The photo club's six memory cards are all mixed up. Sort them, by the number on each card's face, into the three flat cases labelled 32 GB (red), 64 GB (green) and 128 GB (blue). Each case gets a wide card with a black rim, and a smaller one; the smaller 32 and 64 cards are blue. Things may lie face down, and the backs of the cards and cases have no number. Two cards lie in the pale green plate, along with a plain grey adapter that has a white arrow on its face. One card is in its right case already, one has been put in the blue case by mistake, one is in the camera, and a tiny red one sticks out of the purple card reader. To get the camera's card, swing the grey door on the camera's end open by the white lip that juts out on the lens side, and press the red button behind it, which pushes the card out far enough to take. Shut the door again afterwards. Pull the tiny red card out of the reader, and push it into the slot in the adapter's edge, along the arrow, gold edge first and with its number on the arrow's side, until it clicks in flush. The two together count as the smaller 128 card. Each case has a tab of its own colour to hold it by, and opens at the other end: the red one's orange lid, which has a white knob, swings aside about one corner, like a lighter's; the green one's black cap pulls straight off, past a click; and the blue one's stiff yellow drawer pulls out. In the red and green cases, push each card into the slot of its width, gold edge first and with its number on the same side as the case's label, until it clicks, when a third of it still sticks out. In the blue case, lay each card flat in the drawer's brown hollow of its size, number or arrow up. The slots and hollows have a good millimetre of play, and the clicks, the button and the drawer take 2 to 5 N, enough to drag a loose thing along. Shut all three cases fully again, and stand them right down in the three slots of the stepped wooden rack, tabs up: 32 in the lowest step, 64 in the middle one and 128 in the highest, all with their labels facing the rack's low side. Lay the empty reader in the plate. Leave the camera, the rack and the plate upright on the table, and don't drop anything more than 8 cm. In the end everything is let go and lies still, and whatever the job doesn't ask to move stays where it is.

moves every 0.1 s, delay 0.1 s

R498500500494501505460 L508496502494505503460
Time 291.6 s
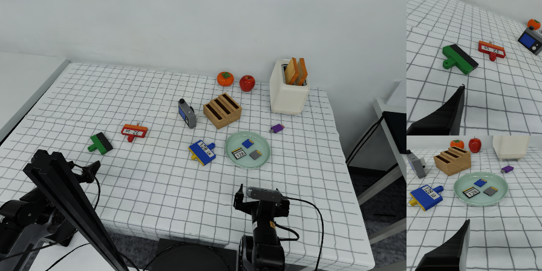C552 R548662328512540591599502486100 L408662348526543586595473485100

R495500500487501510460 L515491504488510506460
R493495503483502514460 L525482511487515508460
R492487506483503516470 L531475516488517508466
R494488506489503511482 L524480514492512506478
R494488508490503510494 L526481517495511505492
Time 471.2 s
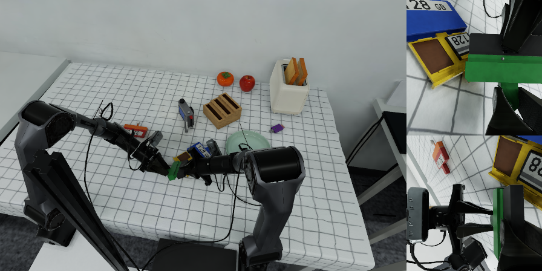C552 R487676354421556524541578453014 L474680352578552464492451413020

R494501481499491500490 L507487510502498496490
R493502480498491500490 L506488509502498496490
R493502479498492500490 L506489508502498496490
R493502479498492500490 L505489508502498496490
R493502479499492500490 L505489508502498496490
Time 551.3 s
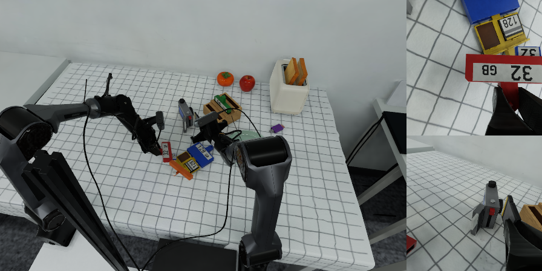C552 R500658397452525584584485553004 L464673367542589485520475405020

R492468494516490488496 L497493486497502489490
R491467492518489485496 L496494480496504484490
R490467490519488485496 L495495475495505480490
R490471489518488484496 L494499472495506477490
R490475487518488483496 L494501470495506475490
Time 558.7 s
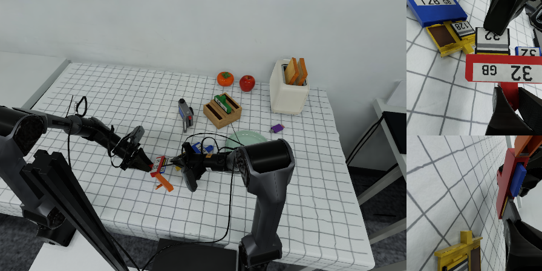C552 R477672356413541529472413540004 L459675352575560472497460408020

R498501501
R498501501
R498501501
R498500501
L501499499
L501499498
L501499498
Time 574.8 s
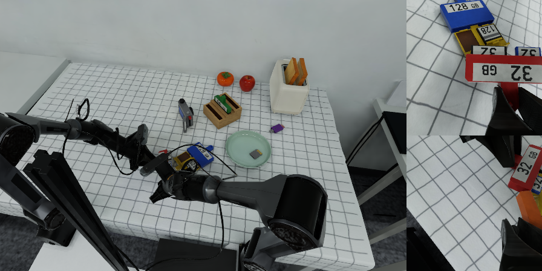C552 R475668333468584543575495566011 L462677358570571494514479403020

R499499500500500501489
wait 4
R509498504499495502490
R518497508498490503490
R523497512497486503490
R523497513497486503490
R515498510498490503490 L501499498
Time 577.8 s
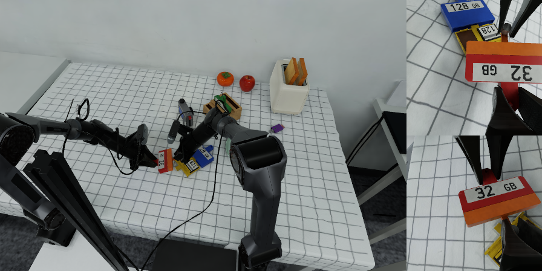C552 R479673362441580494512517598011 L461677359570571495515478404020

R492501502499495501490 L501500499
R493500501499496501490 L502500497
R494500500499497500490 L503499496
R495500500 L503499496
R495500499 L502499496
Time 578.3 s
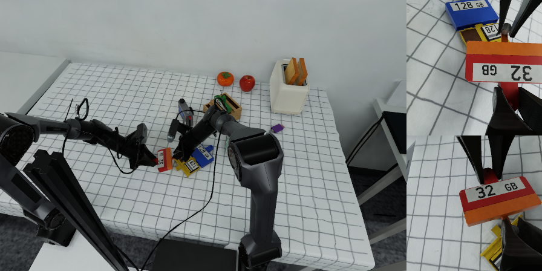C552 R479673362441580492509517598011 L461677359570571496516478404020

R494500500 L502499497
R494500500 L502499497
R494500500 L502499497
R494500500 L502499497
R494500500 L502499497
R494499500 L502499497
R494499500 L502499497
R494499500 L502499497
R494499500 L502499497
R498498499500501501490 L502499498
R502497498501504500490 L501499498
R501498497501503500519 L501499498
R499498498500503501519
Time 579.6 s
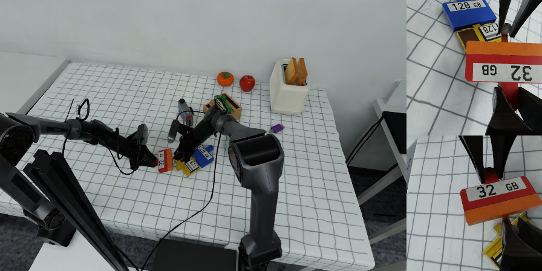C552 R480673361441580492510517598014 L462677358570571494514479403020

R498498501500502501515
R497497500 L497501505500497501490
R497497499 L497501506500497501490
R497497499 L497501505500497501490
R497497499 L497501505
R500487499 L498501504
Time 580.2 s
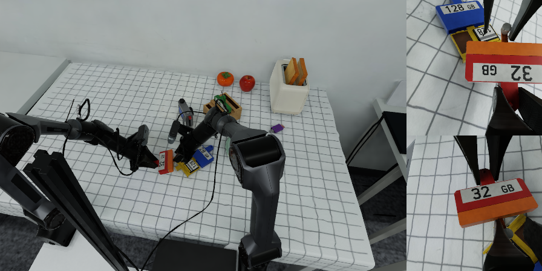C552 R480673362441580494512517598029 L463676357570571493512478403020

R502477500 L498501503
R503474499500499500507 L498501503
R503476498500498500507 L499501502
R504485498 L499501502
R504491498 L499501502
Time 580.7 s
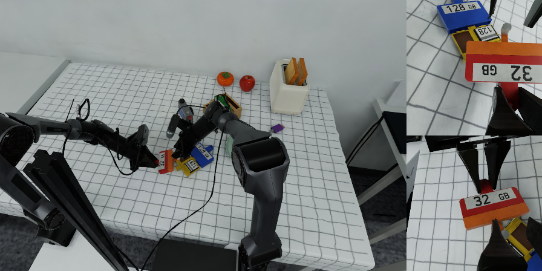C552 R479665362439579495513516598036 L462676358570571493513478403020

R504494498499499500500 L499500501502500501490
R504494498499500501500 L499498501503502501490
R503492498 L499496501506504503490
R503492497499501502500 L498495500509507505490
R502492496499501503500 L498494500513510507490
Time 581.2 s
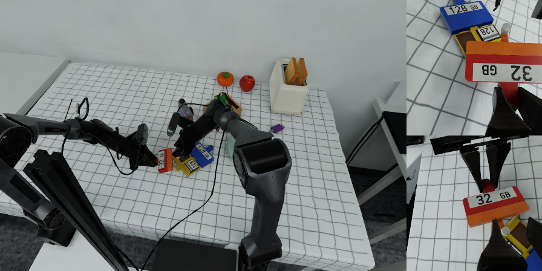C552 R480663362439579496513516598036 L462675359568573496511484402020

R501492496498501503500 L499493500515512508490
R501493495498501503500 L499493500517513509490
R501493495498501503500 L498493501518513510490
R502493494498501503500 L498493501519514510490
R502493495498501503500 L498493502520514510490
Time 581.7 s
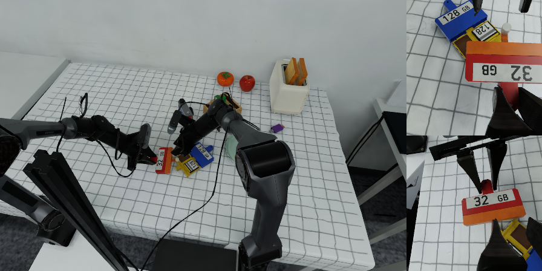C552 R480660361436576497516517597036 L461672359559581502494507400020

R501493494498501503500 L498494502520514510490
R501493494497501503500 L498494503520514510490
R501493494497501503500 L498493504520513510490
R502493495497501502500 L498493505520513510490
R501493495498501502500 L498493505521513510490
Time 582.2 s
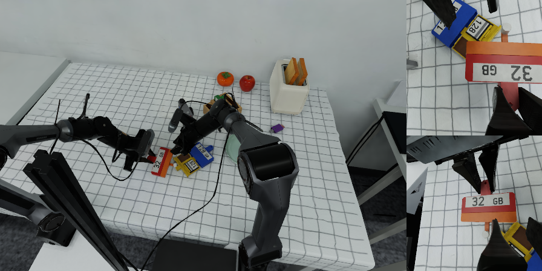C552 R479657361433574499518518597036 L460669358549586512471529409020

R501493494498501503500 L498493505521513509490
R501493494498501503500 L499493505521513509490
R502493495498501503500 L499494504520513509490
R501493495498501503500 L498495504520513510490
R501493495498501503500 L498496503520514510490
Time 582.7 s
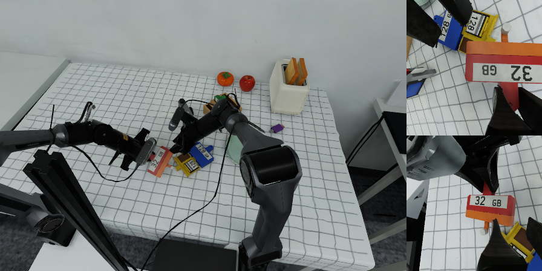C552 R479655360430572500520519596036 L459666359541587527450546427020

R501493494497501503500 L498496503520514509490
R501493494497501503500 L499495503521514509490
R501494494497501503500 L499495504521514509490
R500495494498501503500 L500495504521514509490
R497500495 L501495503520514508490
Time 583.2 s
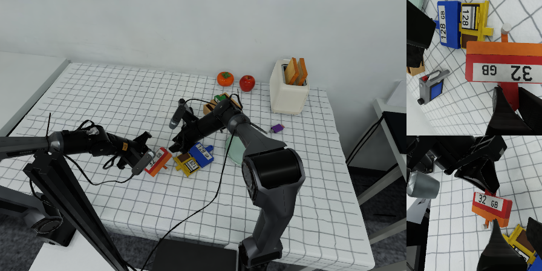C552 R479652359428569501522521595036 L458665360535584542431554452020

R494504496 L501495502520515508490
R490508498 L502495502520515508490
R489511499 L502495501519515508490
R491510498 L503496501514511505490
R492511498 L503497500512510505490
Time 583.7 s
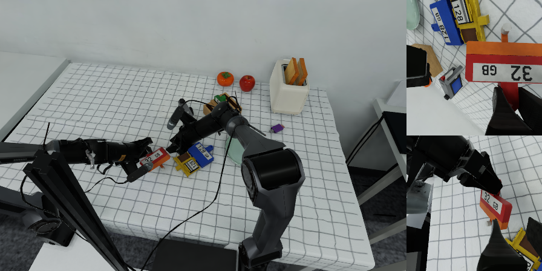C552 R476654359427568503523522595036 L457663362535575557418553480020

R493511499 L503499499510509504490
R492511498 L502499499510509505490
R493510498 L501500499509508505490
R493510498 L501500499511509506490
R494510498 L499501499514511507490
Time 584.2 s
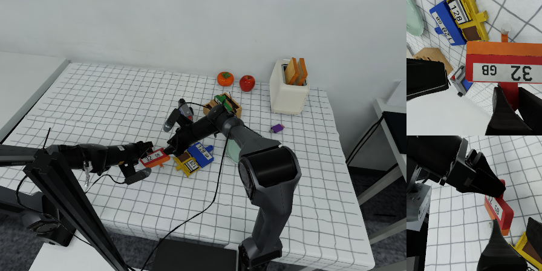C552 R473656359427568503524522595036 L458662362538569562414550497020

R496509498 L499501500512509506490
R497507498 L499501500509506505490
R498506498 L499501501505503503490
R499505498 L499501500503502502490
R499505498 L498502500
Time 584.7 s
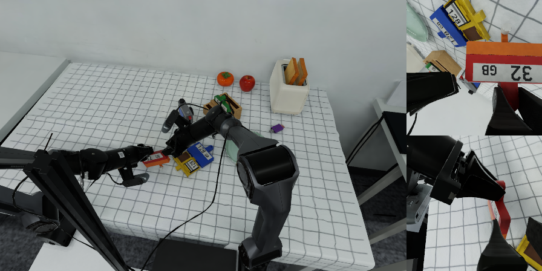C552 R473657359427568502524522595036 L458662361540564565412547507020

R499505498 L498502500
R499504498
R500502498
hold
hold
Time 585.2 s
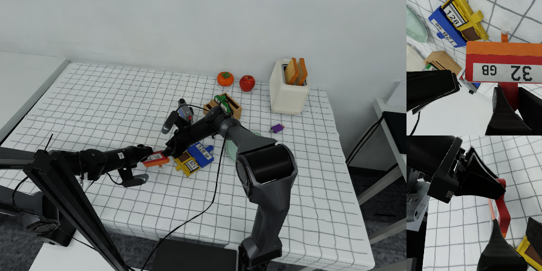C552 R472658359427569502523522595036 L458662361540564566412546508020

hold
hold
hold
hold
hold
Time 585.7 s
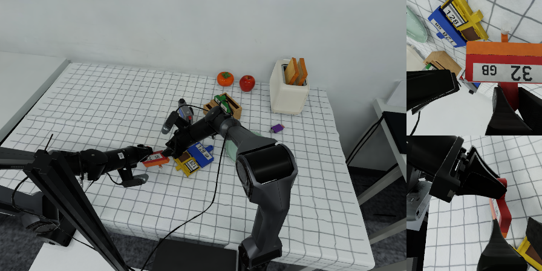C552 R472658359427568501522522595036 L458662361539564566412546508020

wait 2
R496505499500500501500
R492509497500499502500
R490512498
R489511501
R491509503
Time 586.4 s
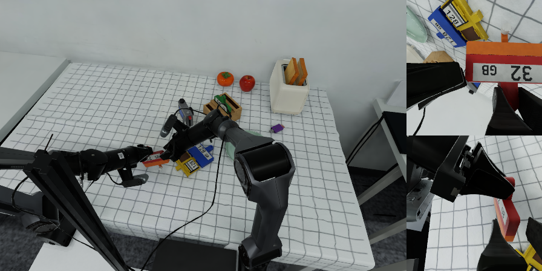C552 R470661357426567499520524595036 L458662361539564566412546508020

R494505503
R495505503
R495505503
R494506503
R494506503
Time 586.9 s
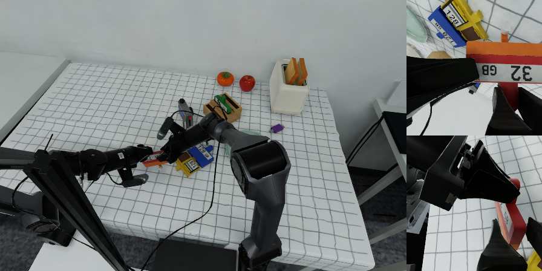C552 R467663357426567499520524595036 L458662361539564566412546508020

R495505503
R497504504
R498502503
R499501504
R500501503
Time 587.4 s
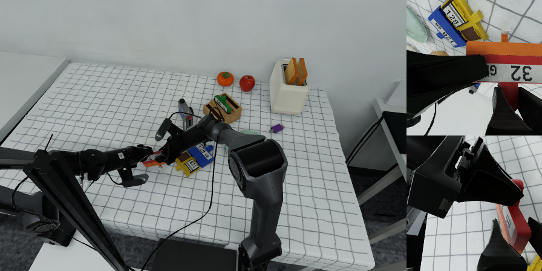C552 R466664357426567499520524595036 L458662361539564566412546508020

R500501503
R500500504502501500464
R500500503501501500464
R500500501501501500478
R499500499500500501486
R500500500500500501486
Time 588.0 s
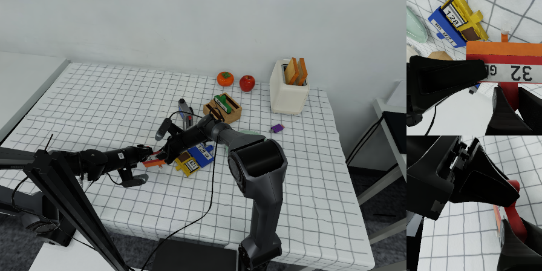C552 R466665358426567501521522595014 L458662361539564566411546509020

R500499500500500500486
hold
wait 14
R501495501502501500490 L501500500500500500518
R502491502503501499490 L501500500500500500518
R506485507507504497490 L495492492500500500515
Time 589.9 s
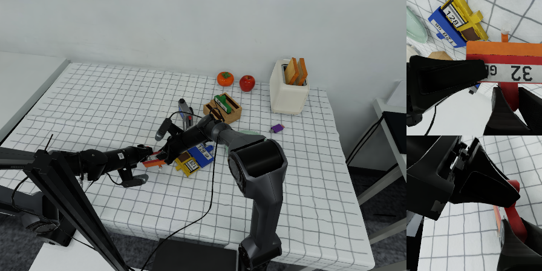C552 R466664358426567501522523595014 L458662361540564566412546508035

R509480511511506495490 L489485484
R514475519514510493490 L489486484499500501500
R517473522516513492490 L491492489498499501500
R521473526517516491490 L496498499495496499500
R523473529518517491490 L501499507494495497500
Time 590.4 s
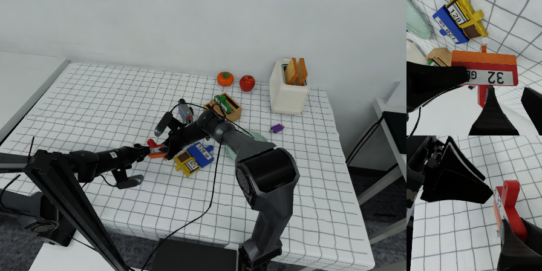C552 R471656362434573519534506594014 L455657358539564566412548505037

R525475532519519492490 L505500516491492494500
R526477533519520494490 L508503521489490492500
R527478534519520496490 L512504524486489489500
R529480533519520497490 L513504526485489488500
R530482534519520499490 L514504528484488487500
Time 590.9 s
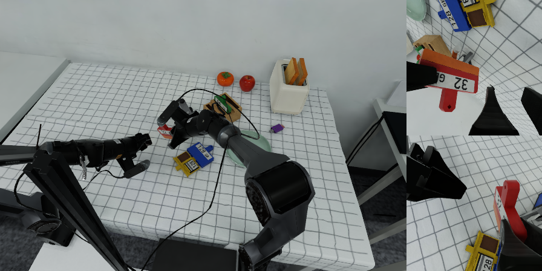C552 R482648375451569553558481579014 L457657369534571562421557479037

R531482535520520500490 L514503528484488487500
R532483537521518503490 L514503527485488487500
R533482538521516505490 L514502527486488487500
R525485529517511504490 L511502519490491490500
R528487531515510507490 L511501518491492491500
